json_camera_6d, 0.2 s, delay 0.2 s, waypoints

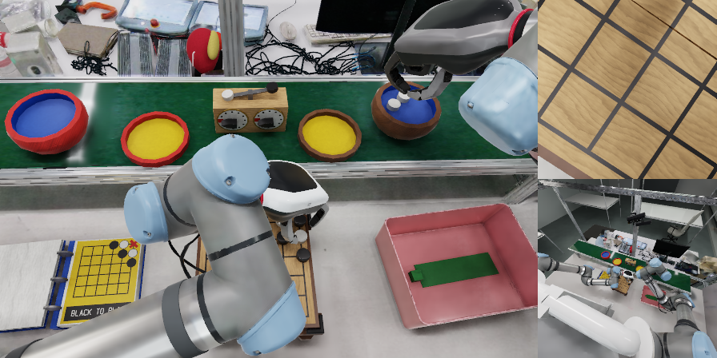R 243 -149 614, -27 61 74, -48 -76 45, 0, tips -37 123 190, -34 137 193, -24 122 123, -45 121 109, -64 116 91. L 71 108 711, 33 80 50, 67 -57 47, 44, tips 39 101 199, 35 159 200, 26 121 120, 47 120 105, 66 113 87. Camera 623, 5 -53 -85
{"right": {"position": [0.243, -0.149, 0.614], "rotation": [-0.837, 0.233, -0.495, -0.477, -0.755, 0.450], "gripper": 0.000, "thumb": [-0.037, 0.123, 0.190], "index": [-0.034, 0.137, 0.193], "middle": [-0.024, 0.122, 0.123], "ring": [-0.045, 0.121, 0.109], "little": [-0.064, 0.116, 0.091]}, "left": {"position": [0.071, 0.108, 0.711], "rotation": [-0.666, -0.184, 0.723, 0.670, -0.572, 0.473], "gripper": 0.044, "thumb": [0.039, 0.101, 0.199], "index": [0.035, 0.159, 0.200], "middle": [0.026, 0.121, 0.120], "ring": [0.047, 0.120, 0.105], "little": [0.066, 0.113, 0.087]}}

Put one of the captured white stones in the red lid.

{"right": {"position": [0.243, -0.149, 0.614], "rotation": [-0.837, 0.234, -0.494, -0.476, -0.756, 0.449], "gripper": 0.000, "thumb": [-0.037, 0.122, 0.191], "index": [-0.034, 0.136, 0.193], "middle": [-0.024, 0.122, 0.123], "ring": [-0.045, 0.121, 0.109], "little": [-0.064, 0.116, 0.091]}, "left": {"position": [0.069, 0.111, 0.717], "rotation": [-0.667, -0.185, 0.721, 0.670, -0.572, 0.473], "gripper": 0.053, "thumb": [0.039, 0.101, 0.198], "index": [0.035, 0.158, 0.200], "middle": [0.026, 0.121, 0.120], "ring": [0.047, 0.120, 0.105], "little": [0.066, 0.113, 0.087]}}
